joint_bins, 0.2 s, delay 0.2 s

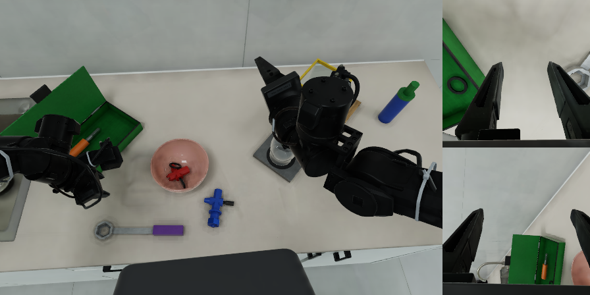R joints 41 95 -70 -20 -30 71, 427 -114 334, 95 19 -25, -17 -36 -92, 76. L joints -8 111 -74 34 -10 61, 362 254 88, 15 -21 -97, -93 -36 -6, 42. Camera 98 -2 722, 47 -4 -88, -9 -100 0

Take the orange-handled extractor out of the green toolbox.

128 128 128 128 128 128 186 140 144 98 137 137 113 101
